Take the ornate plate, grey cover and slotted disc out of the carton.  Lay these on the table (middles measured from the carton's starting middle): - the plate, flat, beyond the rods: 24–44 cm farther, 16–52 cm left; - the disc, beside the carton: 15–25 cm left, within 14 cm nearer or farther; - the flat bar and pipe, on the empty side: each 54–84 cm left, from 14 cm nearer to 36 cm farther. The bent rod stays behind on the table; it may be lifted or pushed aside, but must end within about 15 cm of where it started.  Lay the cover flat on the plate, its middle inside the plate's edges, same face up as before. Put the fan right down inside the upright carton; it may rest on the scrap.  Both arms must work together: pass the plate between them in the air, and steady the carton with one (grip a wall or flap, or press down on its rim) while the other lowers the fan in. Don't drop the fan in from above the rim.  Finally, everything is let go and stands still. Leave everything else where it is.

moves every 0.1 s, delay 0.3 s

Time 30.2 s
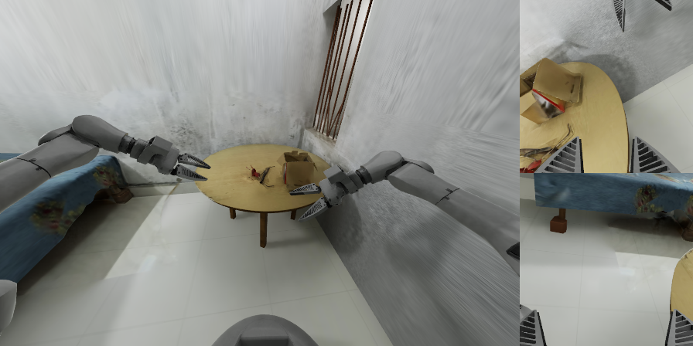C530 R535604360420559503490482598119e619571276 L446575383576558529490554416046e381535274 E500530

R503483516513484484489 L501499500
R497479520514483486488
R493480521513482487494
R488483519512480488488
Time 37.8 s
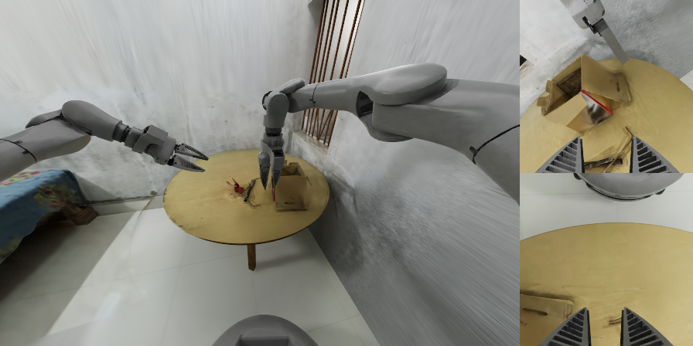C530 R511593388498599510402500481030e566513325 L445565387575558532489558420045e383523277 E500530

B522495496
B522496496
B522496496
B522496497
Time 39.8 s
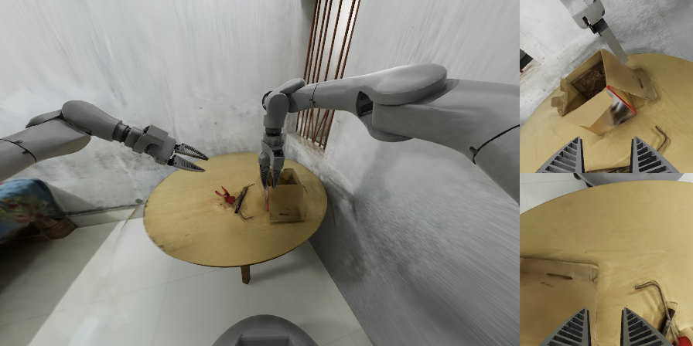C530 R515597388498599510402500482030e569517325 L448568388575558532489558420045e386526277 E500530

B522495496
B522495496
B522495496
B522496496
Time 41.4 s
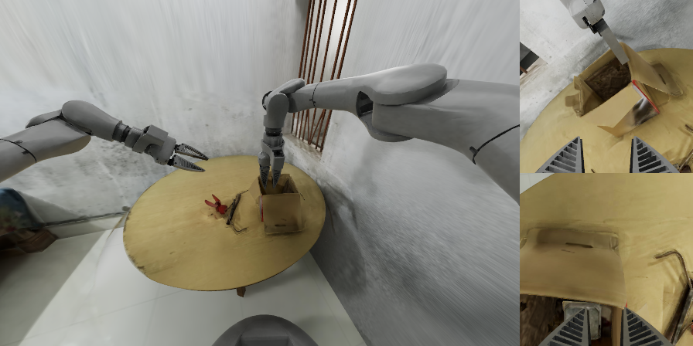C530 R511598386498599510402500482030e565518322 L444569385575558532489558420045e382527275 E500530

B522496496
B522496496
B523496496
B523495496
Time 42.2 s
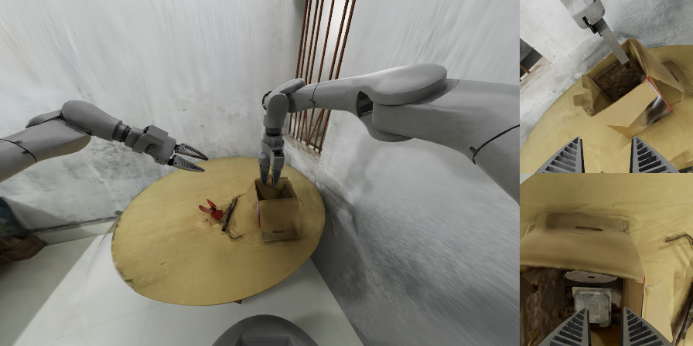C529 R510595385498599510402500481030e565515322 L444566384575558532490558419045e382524273 E500530

B522496496
B522496496
B522496496
B522496496
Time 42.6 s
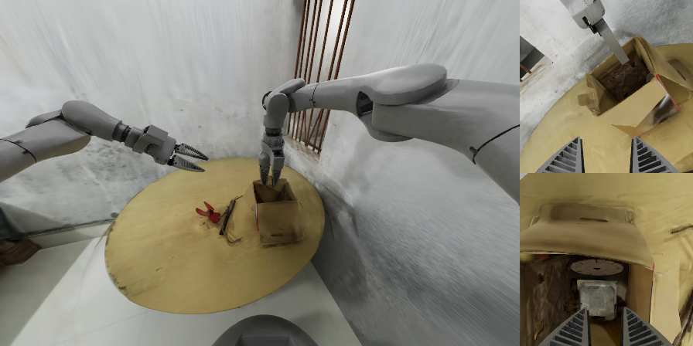C529 R511594388498599510402500482030e565514325 L445565388575558532489558420045e382523278 E500530

B522496496
B522496496
B522495496
B522495496
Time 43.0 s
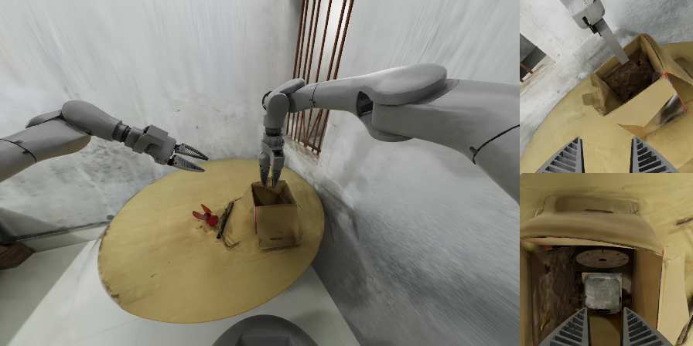C529 R509597386498599510402500483030e563517322 L443568386576558531488558420045e379526276 E500530

B522495496
B522496496
B522496496
B523496496
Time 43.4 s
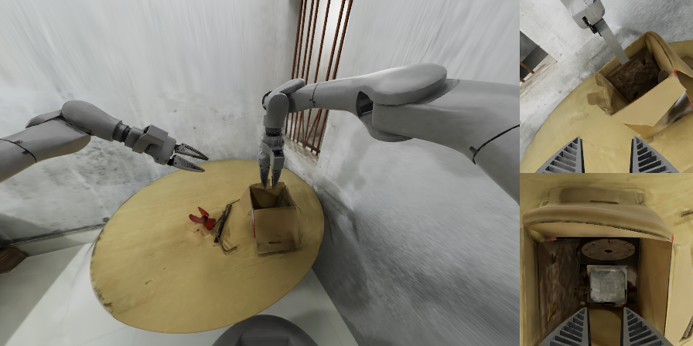C530 R509597385498599510402500480030e564517323 L443569384575558533490558419045e382527272 E500530

B523496496
B523496497
B522496496
B522496496
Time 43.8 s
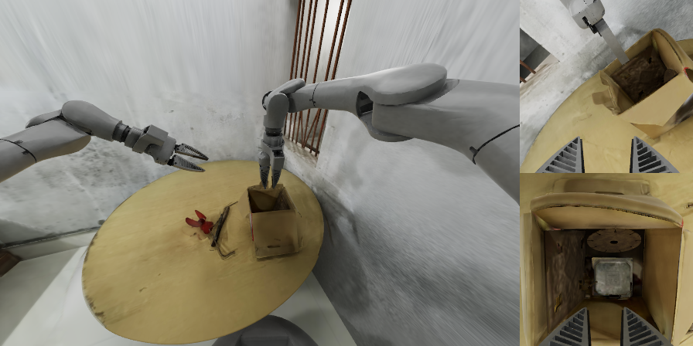C530 R513599385498599510402500482030e567519321 L447570385575558531489558420045e383528275 E500530

B522496496
B522496496
B522495496
B522495496
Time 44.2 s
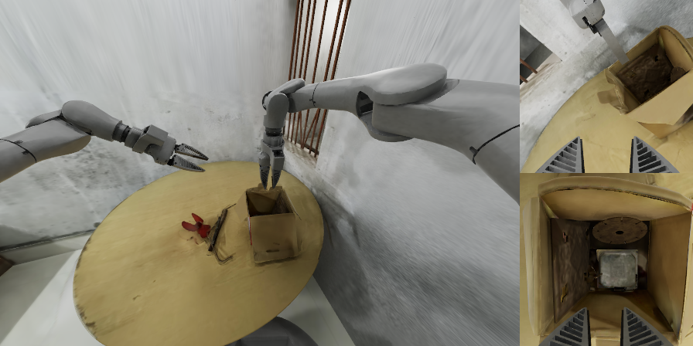C529 R511591385498599510402500481030e566511322 L445563384575558532490558419045e383521274 E500530

B517496498
B512497499
B508498499
B505499499
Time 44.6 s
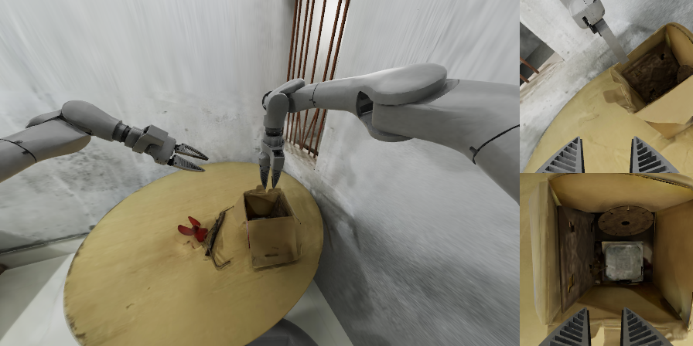C529 R509595385498599510402500482030e564515322 L443567385575558532489558420045e380525274 E500530

hold
hold
E500607
E500607
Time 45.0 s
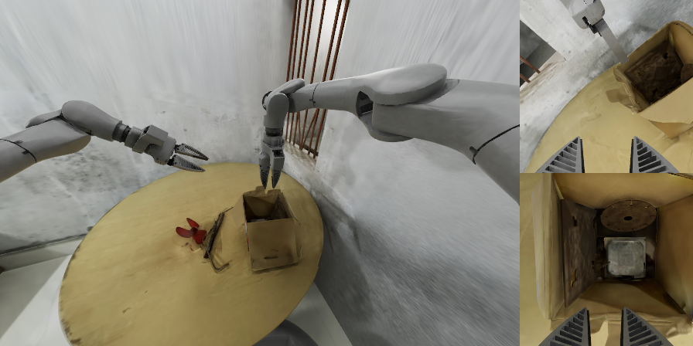C529 R510592385498599510402500481030e565512322 L444563384575558532490558419045e382521273 E500532

E500567
E500517
hold
hold
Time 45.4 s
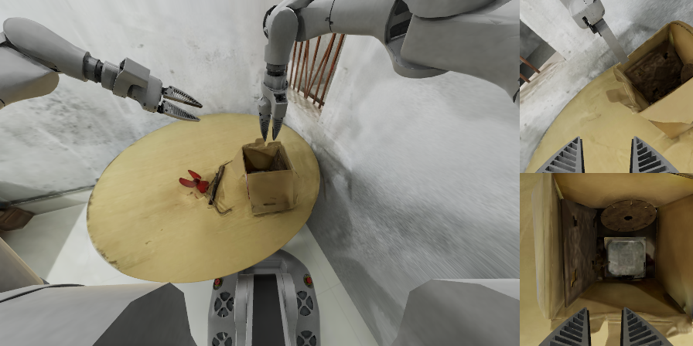C547 R511587386498599510402500481030e566507323 L445559385575558532490558419045e383517274 E500548

R504504501501500497500
R508509502501500495500
R518520504502500488500
R526530506503500483500e482499500
R523536505503500484500e482501500
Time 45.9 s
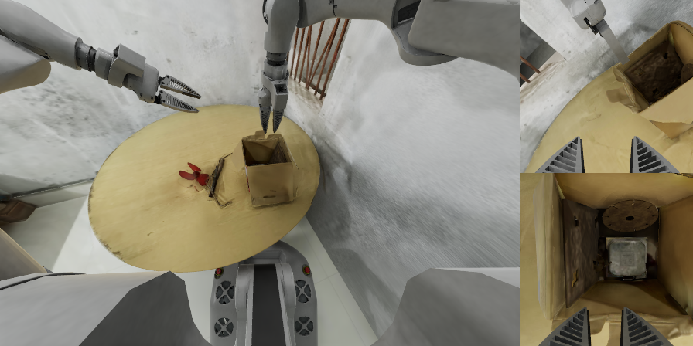C549 R512588386500599511402502480030e565507324 L445558385575558532490558419045e383516274 E500550

R513532505504499488500
R507530503502499493500
R501528499
R500522500e495502500
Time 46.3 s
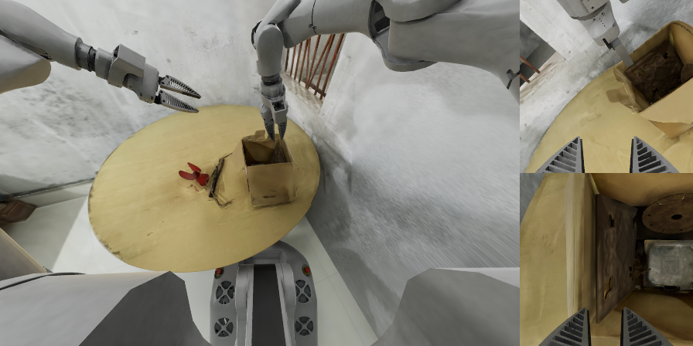C549 R521599389520597515404522481030e560508324 L445558385575558532490558419045e383516274 E500550

R500517500e496497499
R497510501501500501500
R496510501500500503500
R494508496499500509493
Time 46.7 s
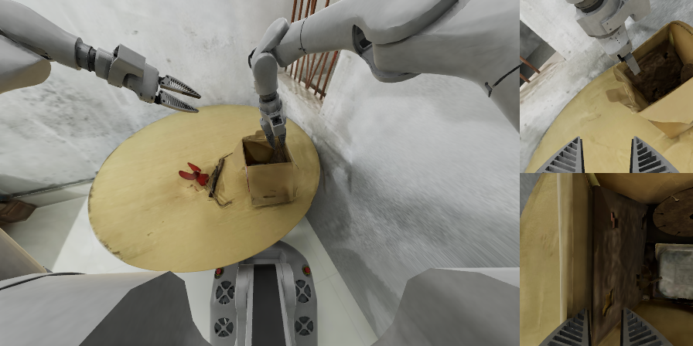C549 R523610388523596515405526481030e559511324 L445558385575558532490558419045e383516274 E500550

R490506491498500515493
R492502490498501515492
R496502491498501513500
R498502494499501509500
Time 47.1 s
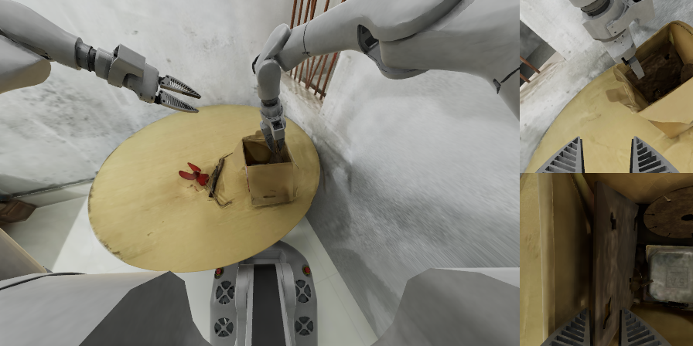C549 R520614387515598514404517480024e562509324 L445558385575558532490558419045e383516274 E500550

R499500497499501505500
R499499500500500502482
R498499500500500501482
hold
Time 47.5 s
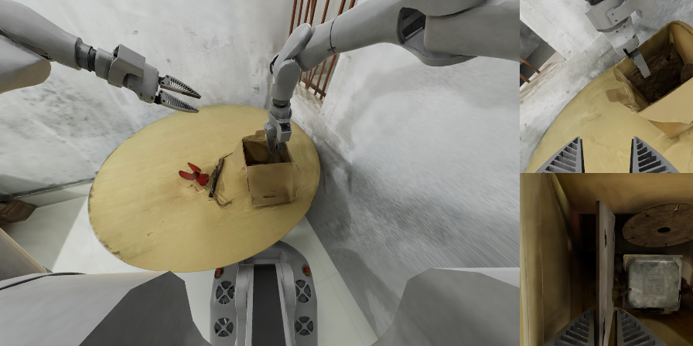C549 R519615383500599511402502480018e573505323 L445558385575558532490558419045e383516274 E500550

hold
hold
hold
hold
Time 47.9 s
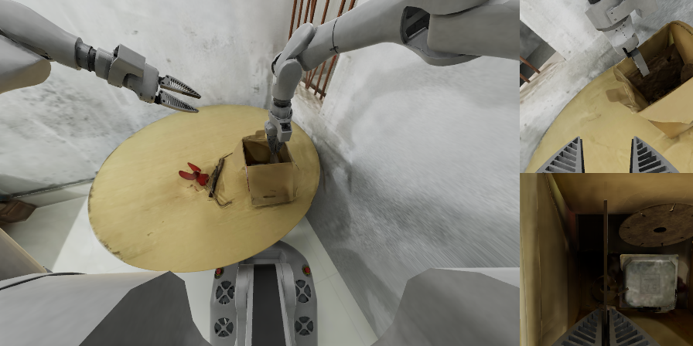C549 R518615383498599511402500481003e574505323 L445558385575558532490558419045e383516274 E500550

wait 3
R500496500
R500492500
R500480499
R500471498
R499457499
R499447499
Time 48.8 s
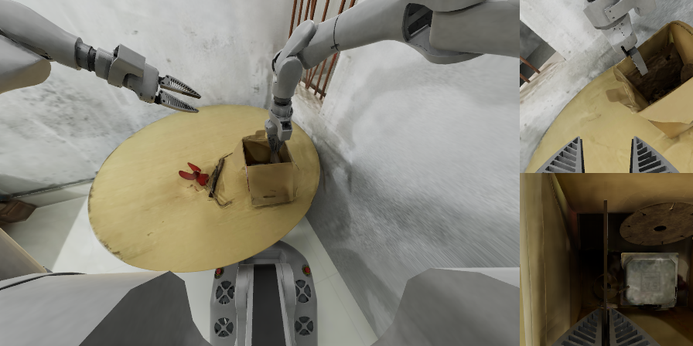C549 R518612383498599511402500481003e575504322 L445558385575558532490558419045e383516274 E500550

R498438501
R498435500
R498434500e493479493
R498435500e489481494
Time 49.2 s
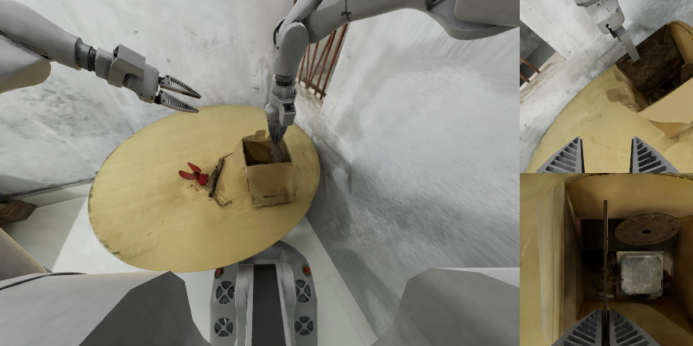C549 R518595382498599510402500481003e574496320 L445558385575558532490558419045e383516274 E500550

R495445502501504503497
R493454505500509507497
R491472507499515510497 Le501494501
R490487510499519512497e515482489 Le501493501
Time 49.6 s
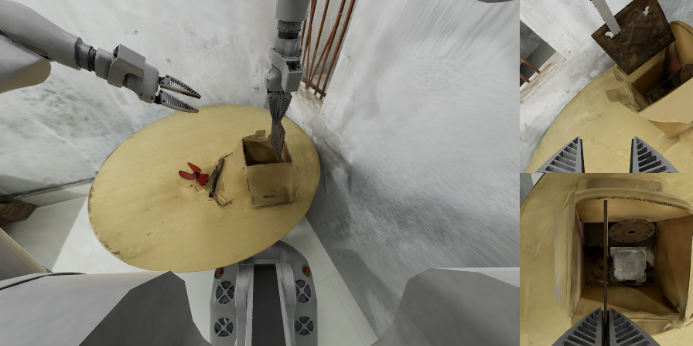C549 R516568381496599510401498483003e572488317 L445558385575558532490558419045e383516274 E500550

R488496508499520513497e519480486 L500490502
R486496508500519514497 L502493501
R487498507499520514497 L502498500
R489500507498520514497 L502499500
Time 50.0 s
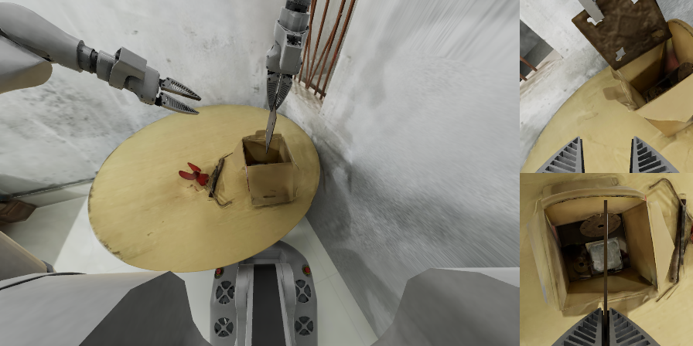C549 R512561383484598509401484503003e575483315 L444559385575558532490558419045e383514274 E500550

R487500508498520514497 L501499500
R488501508498520514497
R487501508499520514497 L501498500
R488502508499520514497 L501498500
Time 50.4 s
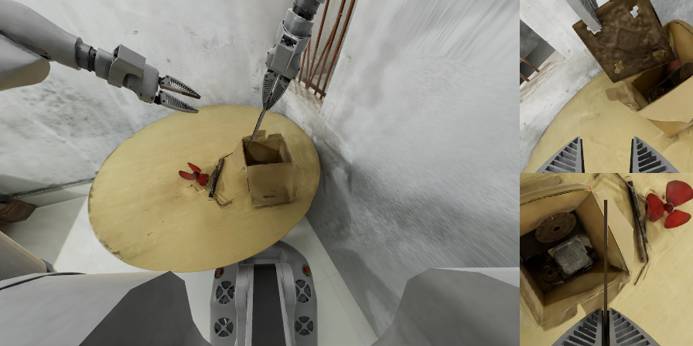C549 R505561385467593514413464533003e585477309 L445558385575558532490558419045e383514274 E500550

R488503508498520514497
R488505508498520513497
R488507508499520513497
R488508508499519513497e515506495
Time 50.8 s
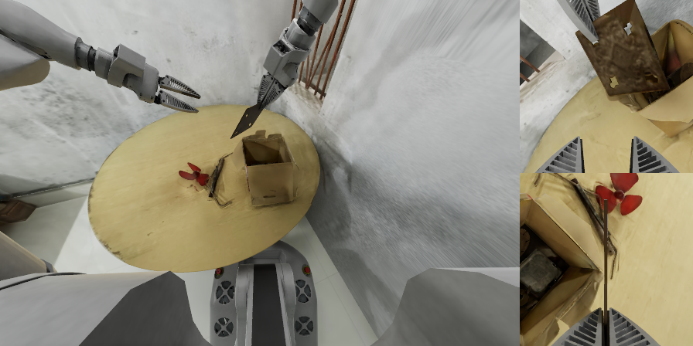C549 R499563388454586522434450556003e591475304 L445558385575558532490558419045e383514274 E500550

R488511508498519513497e514510499
R486514507498520514497
R486521506498520514497 L503505502e502496504
R485523505498519514497 L506509505e503497507
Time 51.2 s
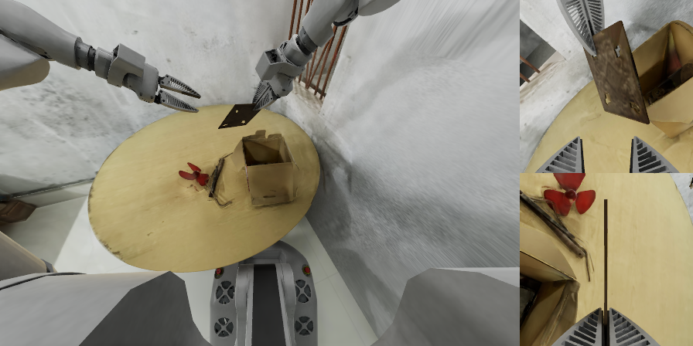C549 R494565391447578533459442570003e596475302 L445558385575558532490558419045e383514274 E500550

R486524505498517512497 L507502509
R486523504498516511497 L507506509501501500500
R490518503498511507497 L503508505
R494514500499506504497 L500505501
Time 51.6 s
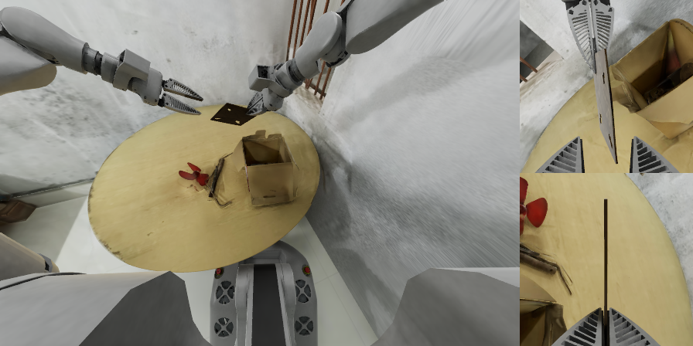C549 R487572394443567548496440580003e598480305 L447560387575557532490558419045e384514276 E500550

R497506501500503502497e502510504 L502506501
R499503500e503507502 L504508502
R501501501 L513514505
L519519508
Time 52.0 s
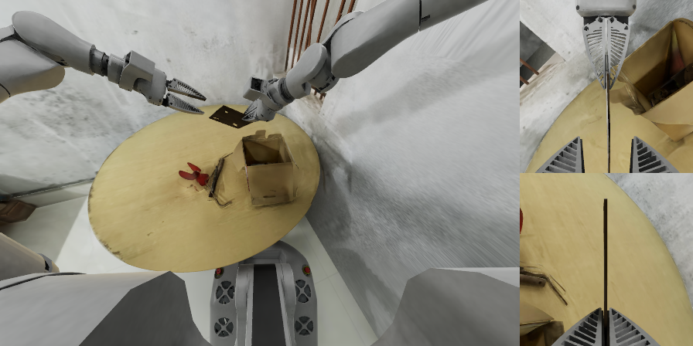C549 R484577395443564552509441580003e597484308 L448561388576557532490559420045e385514278 E500550

L524522509499500500495
L525523510499500500495
L521520508500500501485
L516515505500500501488
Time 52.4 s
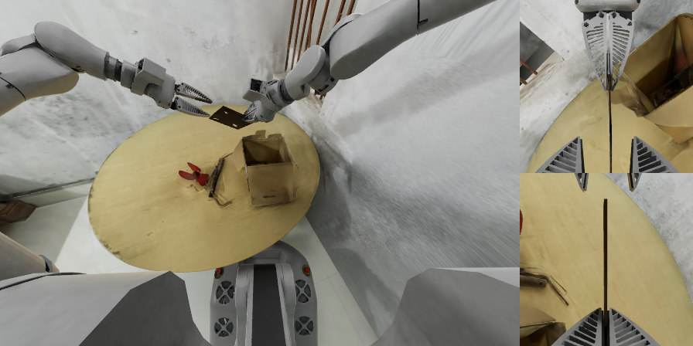C549 R484577395444564553510442581003e597485308 L454565391576557532490559420044e385516280 E500550

L509510503499500501490
L505508502
L501505502500499501474
L498504502500499501476
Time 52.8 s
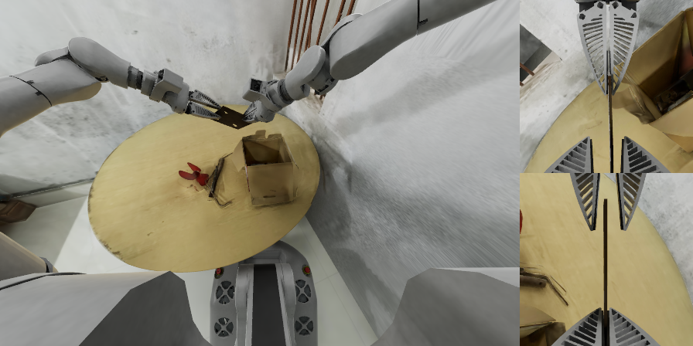C549 R484577395444563553509441581003e597485308 L461571394576557532489559420026e387518283 E500550

L498503501500499500494
L498503501
L498503501e501496501
L498502501e501495501
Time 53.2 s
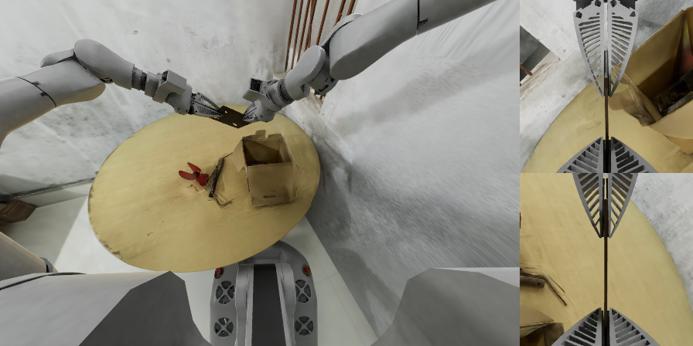C549 R484577395444563553510441580003e597485308 L463572394576557532489559420003e387518284 E500550

L497498501
L498498501
hold
hold
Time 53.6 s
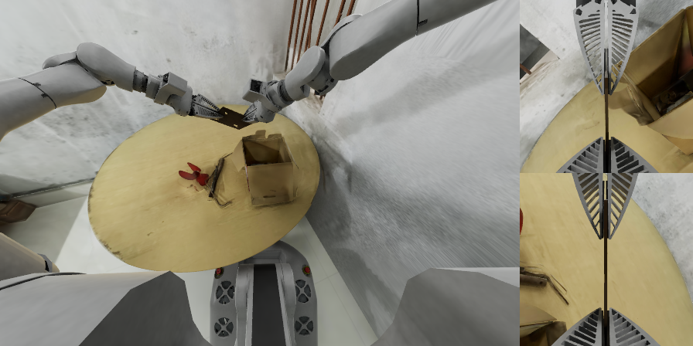C549 R484578395444563553509441580003e597486308 L462573394576557532490559420003e387517284 E500550

hold
hold
R501500500500500500527
R501501500500500500527
R501501500500500500520
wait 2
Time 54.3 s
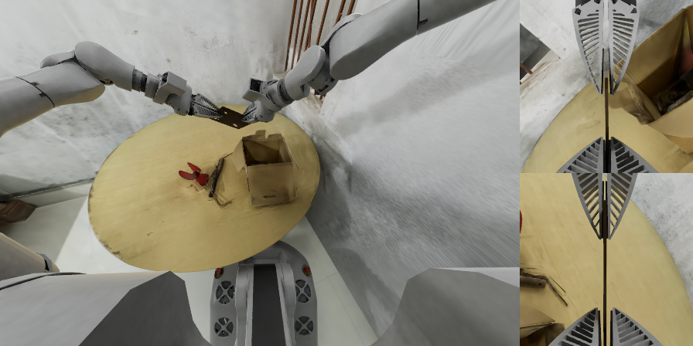C549 R484577395443563553509441580026e597485308 L462573394576557532490559420003e387517284 E500550

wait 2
R503498497
R506494494
R512485487
R519479481500499499500
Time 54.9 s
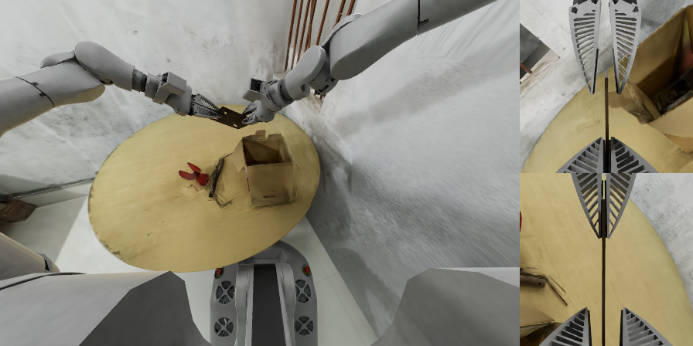C549 R485577395443563553510441580029e599485307 L462573394576557532490559420003e387517284 E500550

R520484482501491493510 L495504502501500501497
R518491485501483488510 L489507503502499502497
R512497490501480487513e505498495 L476517505506497503497
R508501494502480488509e499502502 L465526506509495505497
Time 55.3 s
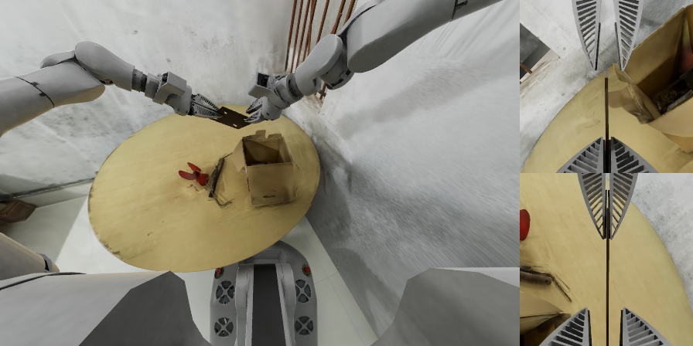C549 R490572389443564551506441581031e603482303 L462573394575557532490559420003e387517283 E500550

R505506495501480488513 L457535505510494506497
R504510494501480486510 L453538505511494506497
R504511495501480486513 L450540505511493507497
R503511494501479486509e485508516 L449540506511493507497
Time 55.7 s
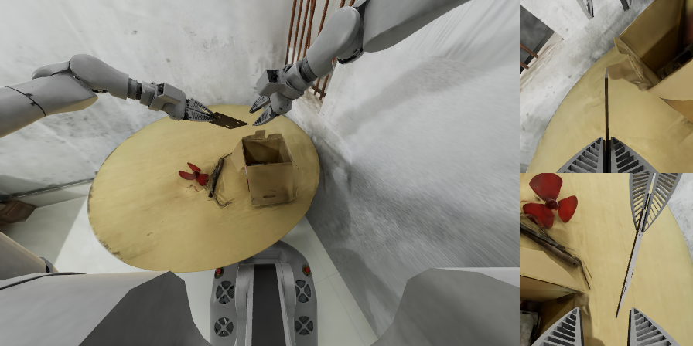C549 R495572385443574537472441576046e604480300 L451580398570558543490566426003e385518280 E500550

R502511494500479487513 L450540505512493507497
R503512494500480487510 L450541505511493507497
R503512494501480486514 L450541504511493506497
R502511494501479486510 L450540505511493506497
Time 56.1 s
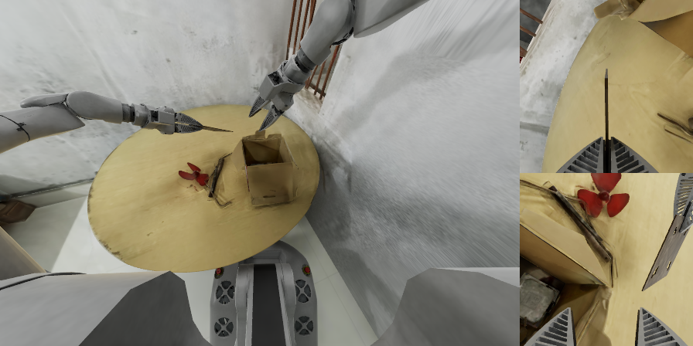C549 R497577382452585521437450559064e597482306 L429596402557554562489579440003e383521273 E500550

R502511494500479486513 L450542504511493507497
R502512493500479486509 L450542506511493507497e503527504
R502513493501478486513 L458542505508494505497e506530507
R502512493501478487509e471521517 L467550499505494503497
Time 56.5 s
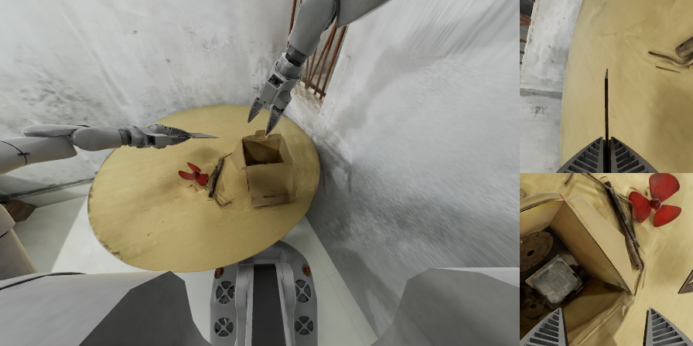C549 R499580381463592512417462540078e589485312 L411608405547548574487587452003e382526272 E500550

R502512493500479487513e468522515 L483544497502497502497
R503514493500480486510 L492531499
R501512494501480487512 L499525498
R500510494501481488508 L501521498
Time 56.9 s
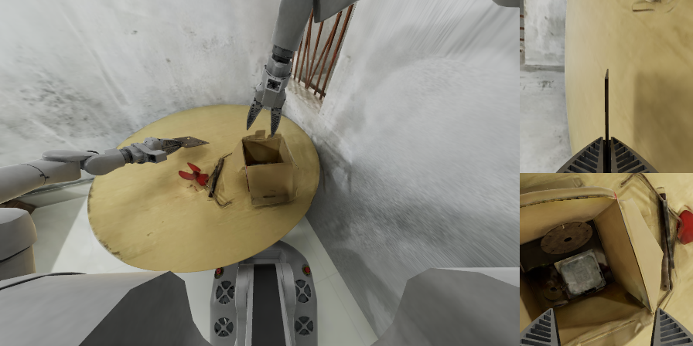C549 R502585379482598505402481508095e575492318 L395624407537541584483591463003e385536276 E500550

R500508495500487491507 L502515498
R498506496500491495500 L502511498
R498503497500496498500e490500500 L501506498499500500514
R497501498e494497499 L500504497499500500513
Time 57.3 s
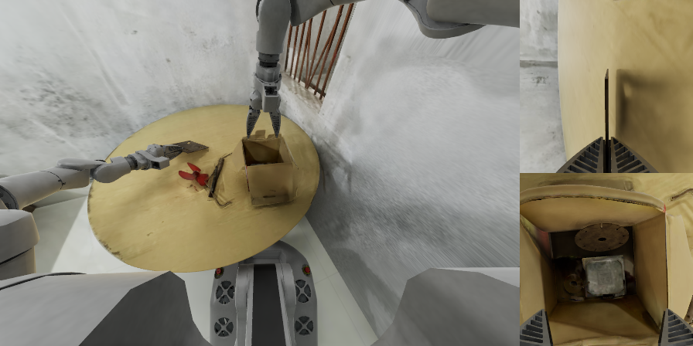C549 R504588377496600504401497486107e565497321 L394630407536541584483591463003e387541279 E500550

R496498500 L500504497499500500511
R496498500 L499504498
R498499499 L499504498
R498500499 L499504498
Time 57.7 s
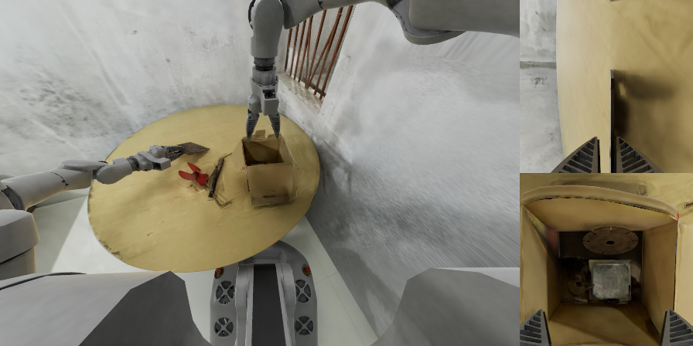C549 R504589376500600504402501480109e561498322 L395632407537541583483591462014e388542280 E500550

R498500499 L499505498498500501505
R498500499 L499506498497500502505
R498500499 L499507498494500503517
R498500499 L498509498492500504516
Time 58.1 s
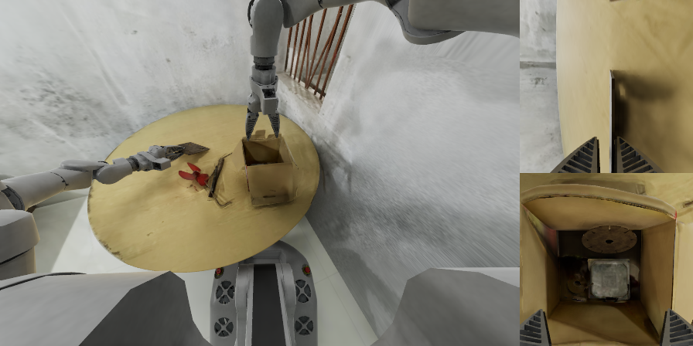C549 R504589377500600504402501480109e561498321 L395632407537541583483591462015e388542280 E500550

Re496494498 L497508499490499504526
Re496493498 L498509499489499504519
R497497500 L497506496492500504519
R498498500 L495504493494500503511
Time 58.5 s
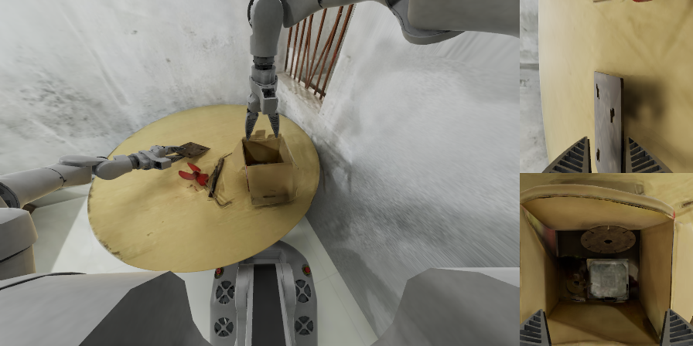C549 R504589376500600504402500481109e560498321 L395635406535551579479586454036e387540280 E500550

L493503488496499501506
L492501486
L491504482
L491504481e494500485
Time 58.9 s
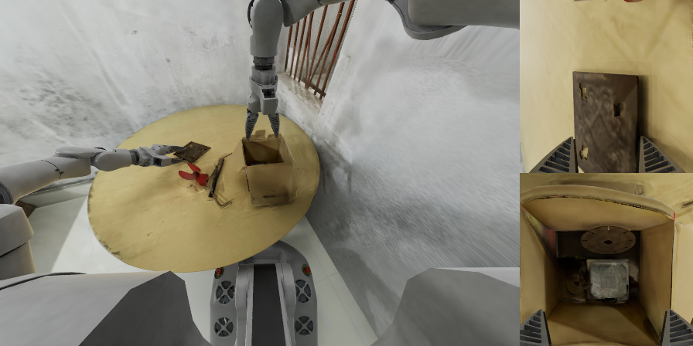C549 R503589376499600504402500481109e560497321 L394637404532560573475580445058e386537279 E500550

L490499479e493496482
L490503471
L492500478
L494496488
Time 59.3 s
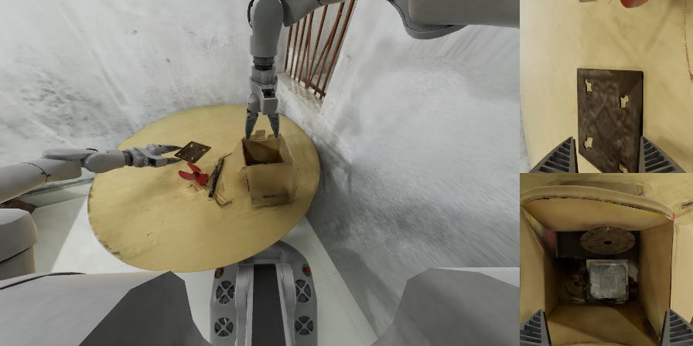C549 R503589376499600504402500480109e560496321 L391635399532559574476580446058e384534274 E500550

L498499494
L499501497
L500501498
L500501498
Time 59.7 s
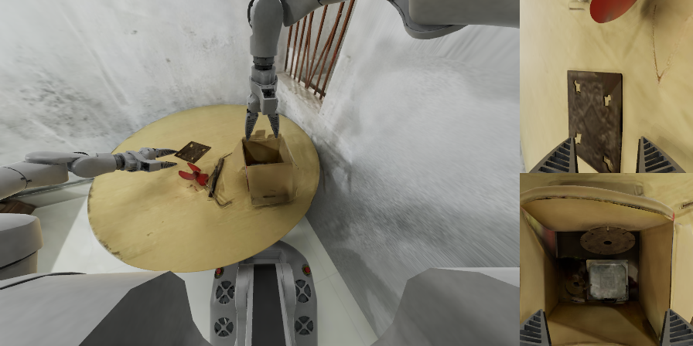C549 R503589376499600504402500480109e560496321 L389634393532561573475579444058e382532270 E500550

L500502498
L499502498
L499502499
L500502499
